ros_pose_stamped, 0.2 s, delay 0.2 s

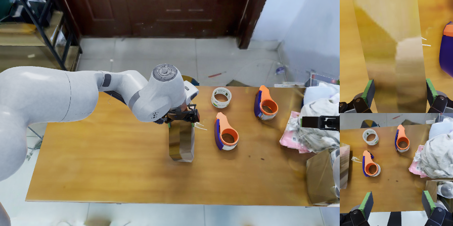R 350 -410 386, 46 2 -89, -2 -100 -3, 87. L 469 -50 107, 1 -18 -98, -5 -98 18, 88. Camera 69 -10 954, 47 1 -88, 2 -100 0
right_pose: {position: {x: 0.3497, y: -0.4104, z: 0.3864}, orientation: {x: -0.971, y: 0.012, z: -0.238, w: 0.011}}
right_gripper: {position: 0.0868}
left_pose: {position: {x: 0.4686, y: -0.0501, z: 0.1073}, orientation: {x: 0.996, y: -0.026, z: 0.005, w: 0.089}}
left_gripper: {position: 0.0876}

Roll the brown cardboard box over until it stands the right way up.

right_gripper: {position: 0.0876}
left_pose: {position: {x: 0.4620, y: 0.0124, z: 0.1153}, orientation: {x: 0.988, y: -0.028, z: -0.003, w: 0.149}}
